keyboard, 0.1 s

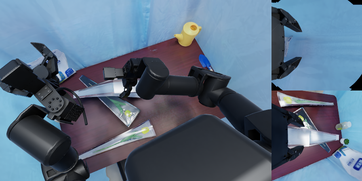R -84 709 231, -40 91 -7, -18 -1 98, 86. L -355 366 220, -74 5 67, 67 0 74, 108. Camera 836, 0 96 28, 100 0 0

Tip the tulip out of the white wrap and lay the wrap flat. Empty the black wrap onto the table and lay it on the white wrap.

R> a8 r1 s2 x11
